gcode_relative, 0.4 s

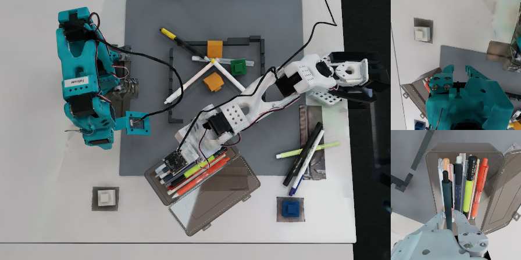R -186 30 70, -22 33 -92, -78 -63 -4, 9. L -169 187 114, -16 -1 -99, 97 18 -16, 18. Camera -255 -14 863, 15 5 -99, 6 -100 -4

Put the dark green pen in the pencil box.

T1 G91 G1 X-0.8 Y1.4 Z-11.5 A-0.9 B-0.6 C0.0 S24.5
T2 G91 G1 X0.0 Y0.0 Z0.0 A0.0 B-0.2 C-0.3 S18.7
